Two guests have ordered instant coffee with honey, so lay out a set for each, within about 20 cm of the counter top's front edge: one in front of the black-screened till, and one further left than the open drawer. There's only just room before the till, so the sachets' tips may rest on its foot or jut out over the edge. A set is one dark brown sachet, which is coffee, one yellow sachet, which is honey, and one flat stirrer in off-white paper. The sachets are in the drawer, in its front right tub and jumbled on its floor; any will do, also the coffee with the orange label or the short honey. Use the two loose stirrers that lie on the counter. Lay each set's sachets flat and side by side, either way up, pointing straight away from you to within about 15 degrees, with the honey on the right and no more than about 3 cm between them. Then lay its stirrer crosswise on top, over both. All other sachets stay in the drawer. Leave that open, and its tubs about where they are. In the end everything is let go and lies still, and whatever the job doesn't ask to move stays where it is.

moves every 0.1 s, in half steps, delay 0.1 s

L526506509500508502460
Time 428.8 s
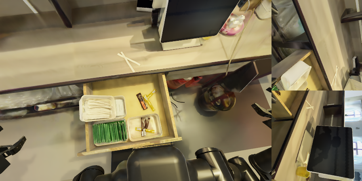C574 R634641290437526573576501565105e630678202 L375644249529559576593501464105e399655156

L549512516500518506460
L585520530500530510460
L606524537497538512463
L620528542497542512475
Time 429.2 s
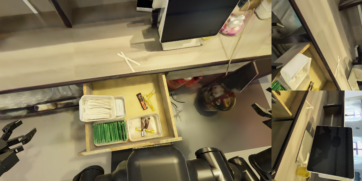C574 R634641290437526573576501565105e630678202 L388647253537561570586506450059e399656157

L622528542499542512486
L624530540497544514500
L624530540497544514500
L624530540497542514500
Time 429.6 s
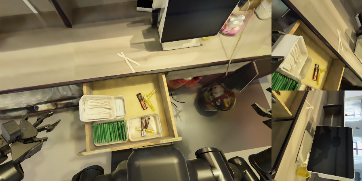C574 R634641290437526573576501565105e630678202 L412652262550566556566513426040e396655163

L622530540497542512500
L622530538497544512500
L620530538497544514500
L620532538497544514500
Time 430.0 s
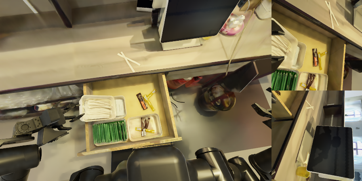C574 R634641290437526573576501565105e630678202 L438658271558571539539518410040e389645175

L618534536495542514500
L616536536495542514500
L614538538495542514500
L612542538495542514500
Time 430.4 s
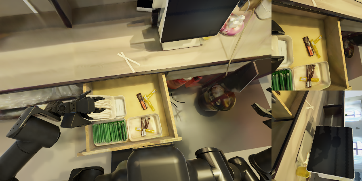C574 R634641290437526573576501565105e630678202 L463664279560578520507520402040e386625198

L610544537495542514500
L610548537495544514500
L610546539497544512500
L608552539497544514500
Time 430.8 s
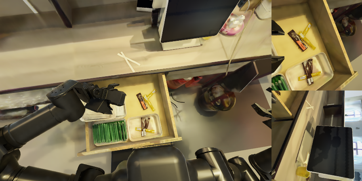C574 R634641290437526573576501565105e630678202 L487673287554584499473516405040e398608228

L606558537497544514500
L600570535497544514500
L595580533499544514500
L573598522499542512500
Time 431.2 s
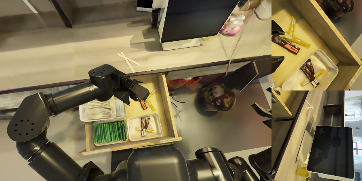C574 R634641290437526573576501565105e630678202 L509686293541589481441510420040e420610253

L553612513497540512500
L534622506495536512500
L526622501497532512500
L514596501498522510500e549582518
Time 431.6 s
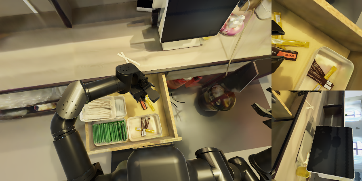C574 R634641290437526573576501565105e630678202 L520708295526592471419504441040e439623266

L510568498498516506500e532570510
L510530500500508500500
L506508498
hold
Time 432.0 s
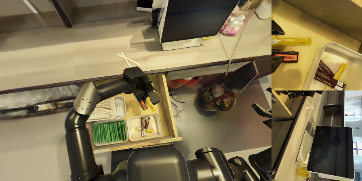C574 R634641290437526573576501565105e630678202 L521720295519593468414500450040e446635268

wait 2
L508518494500498500492
L517540489500496500492
L523562477498496500495
L523572473498494500500e512560495
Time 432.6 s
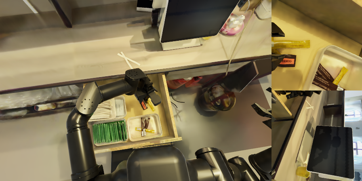C574 R634641290437526573576501565105e630678202 L524725293520593468414501448033e447637268

L517562473e506560492
L519544475
L515526485
L509520488
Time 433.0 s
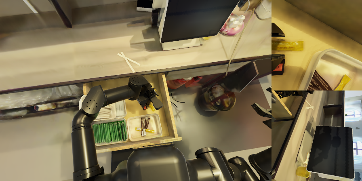C574 R634641290437526573576501565105e630678202 L528736289521593468416501446033e449647267

L502516492e498528494
L500514494e496530492
L504504494
hold
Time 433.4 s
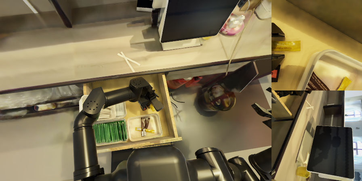C574 R634641290437526573576501565105e630678202 L529739288521593468416501446033e449650266

hold
hold
hold
R478500509504488492460 L500502500500500502477
R455500518511476485460 L500502500500500502477
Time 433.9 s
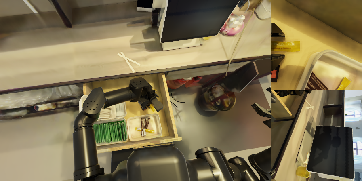C574 R634641291437526573575499566102e631677202 L529739287521593468416500446029e449650266

R422500530517460475460 L500472502500500500485
R402498539522450469475e521476521 L496444506500500500491e478486499
R390500543522446465489e531462530 L495400512500490498491e462466500
R392506543520446463500 L497376512500482498491
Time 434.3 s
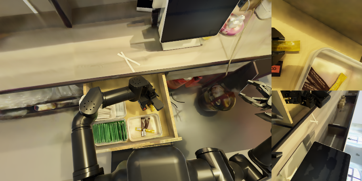C574 R617640297423531556551475583057e633675207 L527731288520593468417499445019e446648266

R390506543520444463500 L495360512502472498490
R390504543522444463500 L494358510502462498490
R388512539522444463500 L484360509500454498490
R384516534522444463500e533398570 L478362509502450498490
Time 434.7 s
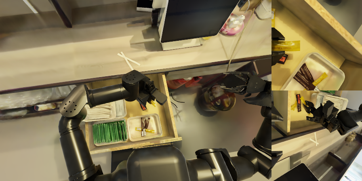C574 R595641305417546530506453588055e639663219 L525704290528592473433499426019e436635265

R381526526522444463500e531374568 L447382517502442498490e435456471
R381540518520444461500 L421400524502438496490e426470462
R389550509518450463500 L396426529502438496490
R440540501509472474500 L439458517502466498490
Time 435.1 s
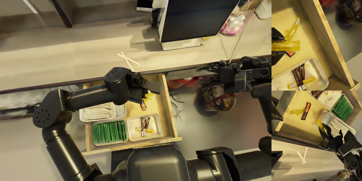C574 R569645310422562508460441570055e643636233 L511683295538592489472500404019e423627259

R438554495507470470500 L433466519502466498490
R404568491513462471500 L401468525500450498490
R387582478514454465500 L374464538502442498490
R391590471512458469500 L378474532500446498490
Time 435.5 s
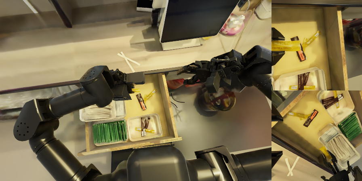C574 R552654310436577499434445550055e633603245 L492675301540591503505501400019e411626251

R392588467513460473500 L376478534500446498490
R398592465513460473500e410478580 L374484536500446498490
R402596465513458473500e400488581 L372486536502446498490
R405602469513456473500 L372490534500446496490e466490452
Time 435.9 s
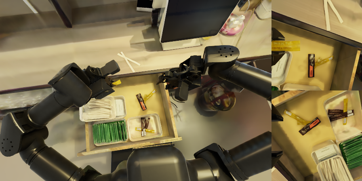C574 R531672305454589493413457522055e615594262 L465672309536591520544502410019e401627240

R411608472515456471500 L372492534500448496490e472484457
R429618482517454471500 L366492537500448498490
R441624485518452469500 L370496536500448498490
R458628492518456469500 L370496536500448498490
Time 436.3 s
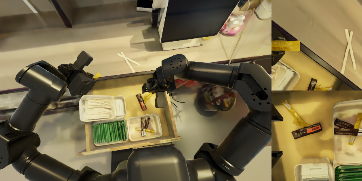C574 R516694301477597495404476487055e590595276 L438670316527590533574502433019e396626233

R466628494517456471500e402578545 L370498536500448496490e495488488
R478600497511466477500e436580535 L370500536502448496490e498482492
R478574491505476486500 L364500535500446498490
R488538497504488494500 L370504538500446496490
